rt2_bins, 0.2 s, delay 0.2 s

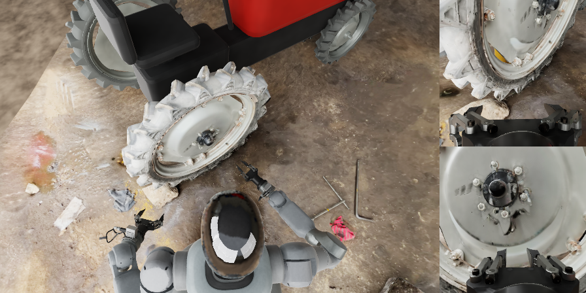R 581 -99 323, 76 65 -1, 63 -72 29, 32. L 291 335 380, 77 -22 -60, -25 -97 3, 97. Camera -99 35 1645, 51 -2 -86, -2 -100 1

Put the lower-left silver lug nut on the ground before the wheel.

0 129 149 140 161 147 123 166 128 128 128 128 128 128 0
